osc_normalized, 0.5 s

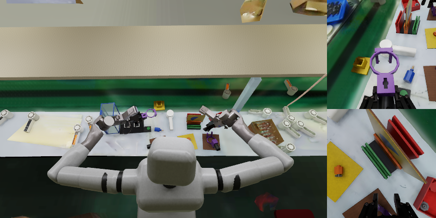R 408 -277 82, 22 28 -94, 76 -65 -1, 31. L 451 159 169, 42 -73 -54, -91 -35 -23, 30. Camera -139 25 1234, 52 -1 -85, -1 -100 0

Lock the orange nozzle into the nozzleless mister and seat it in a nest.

[-0.139, 0.318, -0.023, -0.295, 0.267, -0.028, 0.10, -0.033, 0.204, 0.008, -0.121, 0.332, 0.229, 1.00]
